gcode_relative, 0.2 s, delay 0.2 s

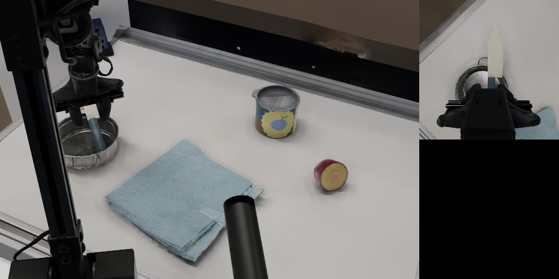R 270 184 57, 17 19 -97, 73 -68 0, 28. Camera -202 -229 537, 68 32 -66, 43 -90 0

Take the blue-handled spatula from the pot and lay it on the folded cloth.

G91 G1 X0.5 Y-0.5 Z-12.0 A0.1 B-0.2 C0.1 S23.8
